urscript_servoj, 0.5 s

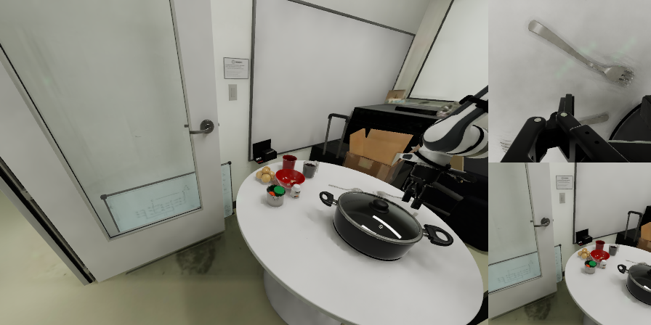R joints -43 50 12 -118 7 153 -69, 435 -207 80, -9 29 -95, -47 83 29, 70. Camera 410 657 537, 72 -51 -47, -57 -82 1
servoj([-0.7463, 0.8717, 0.2064, -2.0590, 0.1301, 2.6746, -1.2001])
rq_move(57)

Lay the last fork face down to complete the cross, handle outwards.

servoj([-0.7582, 0.7609, 0.2509, -2.2792, 0.3552, 2.9245, -0.9526])
rq_move(55)
